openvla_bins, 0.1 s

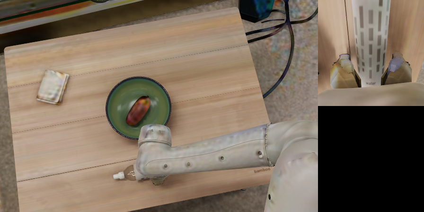R -11 187 1221, 0 27 96, 21 94 -26, 73. Camera 1250, 0 -27 -96

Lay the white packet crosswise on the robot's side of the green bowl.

128 127 128 129 128 128 159
